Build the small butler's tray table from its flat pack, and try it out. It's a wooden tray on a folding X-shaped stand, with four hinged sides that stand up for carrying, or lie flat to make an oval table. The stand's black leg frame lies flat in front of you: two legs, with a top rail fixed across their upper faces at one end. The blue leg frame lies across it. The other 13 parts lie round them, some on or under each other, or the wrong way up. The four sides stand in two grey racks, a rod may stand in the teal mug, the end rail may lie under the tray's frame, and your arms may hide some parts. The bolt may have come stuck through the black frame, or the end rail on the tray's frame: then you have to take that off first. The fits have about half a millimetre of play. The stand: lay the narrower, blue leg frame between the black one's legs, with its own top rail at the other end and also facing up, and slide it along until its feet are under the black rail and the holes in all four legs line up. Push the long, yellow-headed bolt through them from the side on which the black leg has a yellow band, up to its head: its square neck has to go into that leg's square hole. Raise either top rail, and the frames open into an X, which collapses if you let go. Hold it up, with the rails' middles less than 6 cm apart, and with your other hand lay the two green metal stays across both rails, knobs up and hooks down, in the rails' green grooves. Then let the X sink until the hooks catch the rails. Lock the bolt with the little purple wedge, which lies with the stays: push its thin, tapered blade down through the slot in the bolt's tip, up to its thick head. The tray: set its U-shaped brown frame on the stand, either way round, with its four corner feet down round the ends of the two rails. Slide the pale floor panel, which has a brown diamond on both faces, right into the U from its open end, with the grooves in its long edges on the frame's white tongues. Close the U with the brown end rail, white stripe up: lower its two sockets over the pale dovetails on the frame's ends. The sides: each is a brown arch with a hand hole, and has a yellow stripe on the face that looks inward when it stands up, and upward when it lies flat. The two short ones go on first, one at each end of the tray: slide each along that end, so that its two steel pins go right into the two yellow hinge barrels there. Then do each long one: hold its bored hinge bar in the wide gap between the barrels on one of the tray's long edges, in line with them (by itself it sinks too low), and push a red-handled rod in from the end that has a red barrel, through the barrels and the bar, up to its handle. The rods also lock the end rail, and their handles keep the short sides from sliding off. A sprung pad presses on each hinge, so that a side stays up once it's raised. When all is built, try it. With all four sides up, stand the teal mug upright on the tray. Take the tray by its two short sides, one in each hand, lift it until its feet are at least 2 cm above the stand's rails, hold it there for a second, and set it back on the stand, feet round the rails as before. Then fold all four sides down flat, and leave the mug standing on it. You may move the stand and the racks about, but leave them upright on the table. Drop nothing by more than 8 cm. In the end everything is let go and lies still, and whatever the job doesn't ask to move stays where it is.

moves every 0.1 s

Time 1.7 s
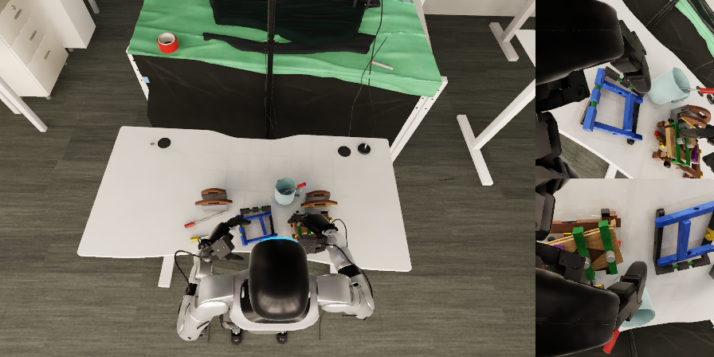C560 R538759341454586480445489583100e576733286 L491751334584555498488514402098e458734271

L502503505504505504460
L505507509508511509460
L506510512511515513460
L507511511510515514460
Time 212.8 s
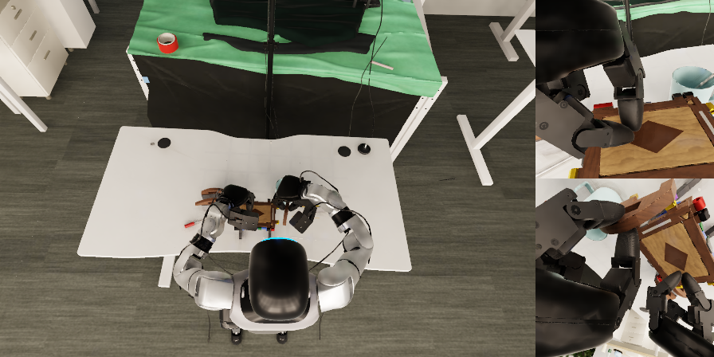C560 R526736360504600500401504512010e573712322 L490747360519598498445509417000e452726305

R491508495500492502494
R492507496500493502494
R493506497500494502494
R493504497500495502494
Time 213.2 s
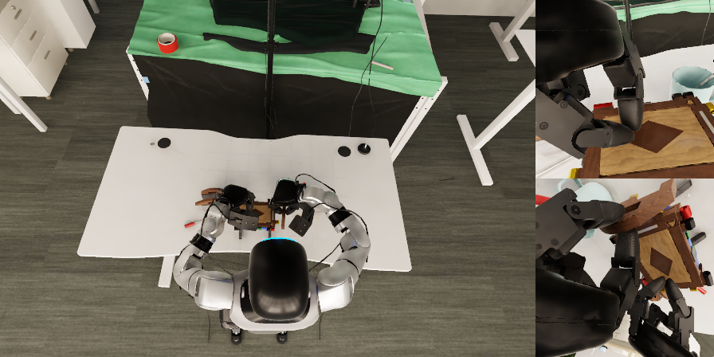C560 R524739358504600500400504504010e572713323 L490747360519598498445509417000e452726305

R493503498500496503494
R493503498499496503494
R494503498499496503494
R496501499500498502494
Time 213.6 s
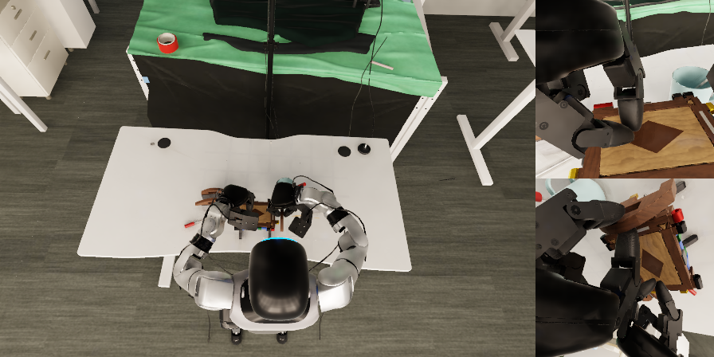C560 R522741357504600500400504498010e571713323 L490747360519598498445509417000e452726305

R497499500
R497497501
R497497501499500503494
R497498501499500503494
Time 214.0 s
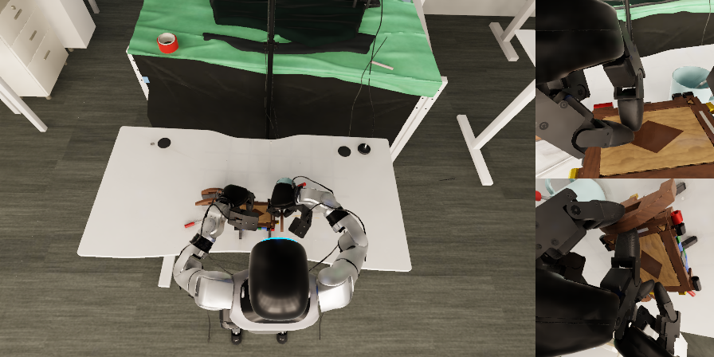C560 R522741357505600500400505498010e570714323 L490747360519598498445509417000e452726305

R497497501499500503494
R497497500
R498497500
R499498501
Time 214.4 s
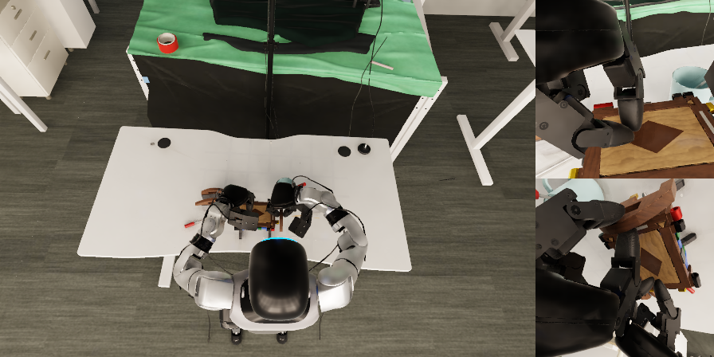C560 R522741357503600500400503498010e570714323 L490747360519598498445509417000e452726305

hold
hold
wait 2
R499501500 L500504500
R498501500500500502494 L500507499
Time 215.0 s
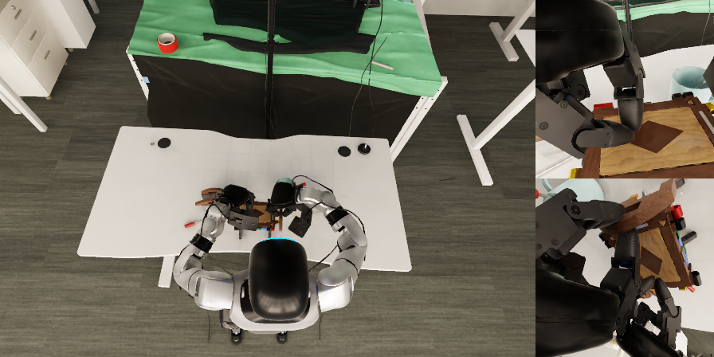C560 R521741357501600500400501498010e570714324 L490747360519598499445510417000e452726305

R498502500 L500508499
R498503500 L500509498
R498504499500499501494 L500510497
R498504499 L500510496498500501500
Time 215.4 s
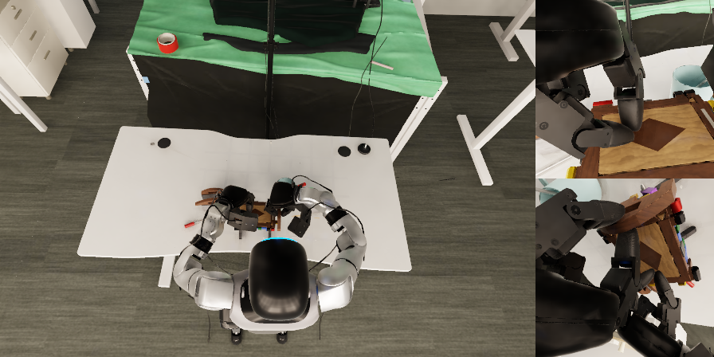C560 R520741357499600500400499497010e570714324 L490749360519598499445510417000e452727304

R499505499 L499509496497500501500
R499504499 L499508496497500502500
R499504499499500500494 L499509496497500502500
R500504499 L499507496
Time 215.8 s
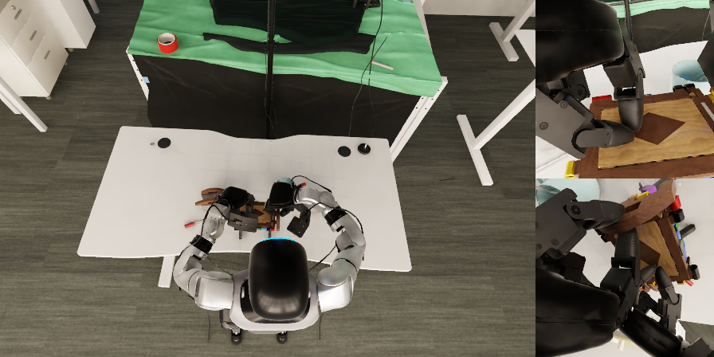C560 R519741357498600500400498497010e569714324 L490750359519598497444508417000e452727304

R500504499 L499506497
R501503499 L499505497
R501503499 L499505498
R501503499 L499505498
R501502499 L499505498
